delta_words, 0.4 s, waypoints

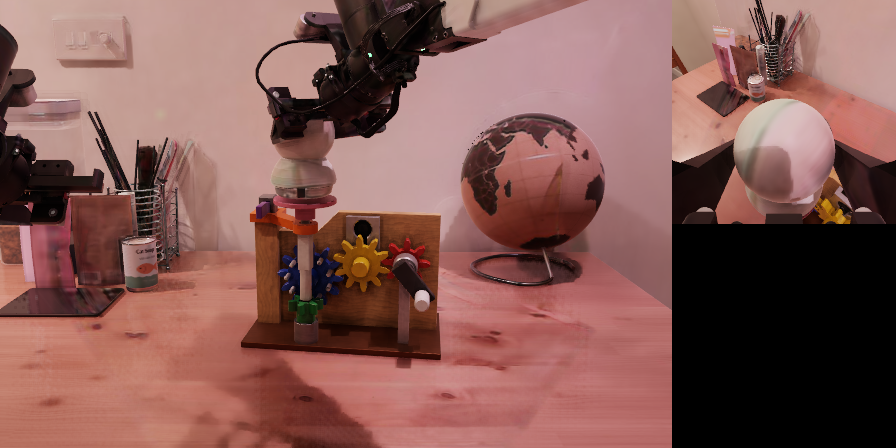R -39 70 750, -52 50 69, 80 0 60, 77. L -288 135 582, 1 57 82, -100 0 2, 30. Camera 350, 0 23 97, 100 0 0

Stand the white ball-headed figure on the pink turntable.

R down 6 tipnear 1 tipright 1 close 40 L right 0 tipaway 0 close 1
